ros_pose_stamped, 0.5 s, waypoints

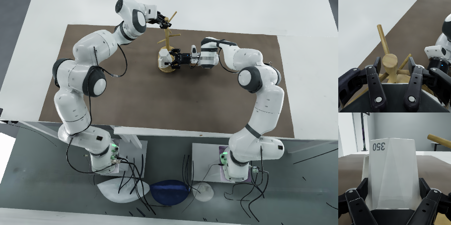R 587 61 86, -4 100 0, 100 4 0, 79. L 711 54 273, 40 -64 -65, -85 -53 0, 53. Camera -212 0 1186, 35 1 -94, 6 -100 1
right_pose: {position: {x: 0.5872, y: 0.0615, z: 0.0858}, orientation: {x: -0.491, y: -0.509, z: -0.490, w: 0.510}}
right_gripper: {position: 0.0785}
left_pose: {position: {x: 0.7105, y: 0.0544, z: 0.2729}, orientation: {x: 0.794, y: -0.441, z: 0.366, w: 0.202}}
left_gripper: {position: 0.0533}

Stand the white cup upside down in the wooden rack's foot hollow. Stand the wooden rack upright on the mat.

right_pose: {position: {x: 0.5881, y: 0.0611, z: 0.0863}, orientation: {x: -0.492, y: -0.508, z: -0.491, w: 0.509}}
right_gripper: {position: 0.0386}
left_pose: {position: {x: 0.7141, y: 0.0542, z: 0.2757}, orientation: {x: 0.795, y: -0.441, z: 0.366, w: 0.199}}
left_gripper: {position: 0.0529}
